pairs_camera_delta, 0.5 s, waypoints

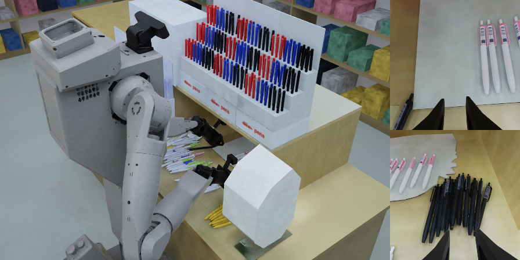R 177 210 1821, 72 15 67, 54 48 -69, 27. L 124 62 2080, 59 42 69, 49 49 -72, 23. Camera 1306, 0 -83 -56

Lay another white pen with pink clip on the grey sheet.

R: position x=+0 y=+0 z=+0 rotation rx=+0.0 ry=+0.0 rz=-0.1 grip=+1 | L: position x=-108 y=+16 z=+16 rotation rx=-0.9 ry=-0.9 rz=+1.1 grip=+1
